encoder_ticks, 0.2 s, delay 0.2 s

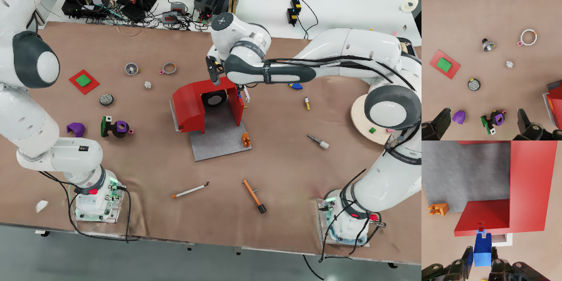R joints 31 21 29 -92 -24 101 -40, 398 -43 267, 13 -25 -96, 95 32 4, 24. L joints 3 2 -9 -85 2 85 -3, 549 497 478, -6 4 -100, -2 -100 -4, 85. Camera -283 28 1110, 44 3 -90, 9 -100 1
2398,2290,2380,1001,1771,3196,1593,24,2077,2070,1951,1083,2075,3013,2016,85

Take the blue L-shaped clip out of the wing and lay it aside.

2402,2302,2382,1022,1785,3174,1572,0,2077,2070,1951,1083,2075,3013,2016,85
